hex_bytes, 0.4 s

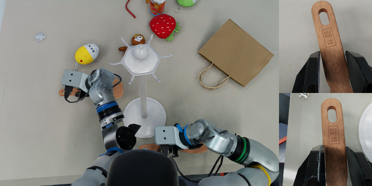R 49 804 175, -63 77 -7, -9 2 100, 26. L -219 805 364, -60 79 13, 14 -5 99, 28. Camera 869, -2 91 40, 100 2 0

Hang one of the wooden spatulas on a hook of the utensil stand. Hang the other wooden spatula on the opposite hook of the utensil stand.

87088F6CC82E9E280EFFF8C188C72C48B88F884FFF
